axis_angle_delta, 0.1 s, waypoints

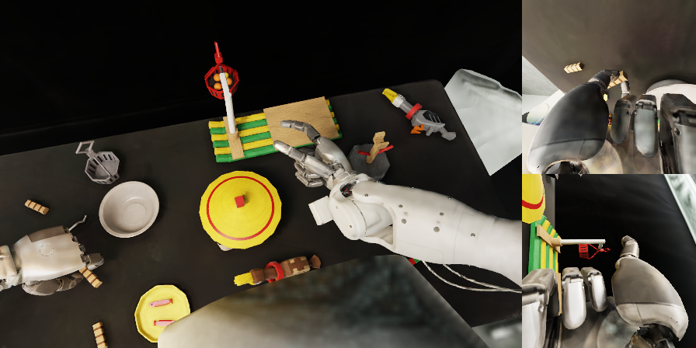R 533 -73 144, 43 90 8, -71 29 64, 95, tips -69 -36 200, -71 -150 200, -28 -75 100, -8 -78 94, 10 -86 82. L 369 350 51, 0 0 -100, 64 -77 0, 12, tips -42 85 191, -43 106 192, -26 77 97, -6 80 93, 13 86 84. Camera 180 34 788, 41 -8 -91, -20 -98 0

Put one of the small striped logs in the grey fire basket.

left position: 0.9 -0.3 0.3; rotation: -0.39 -0.11 0.91 0.7; gripper: 0.0
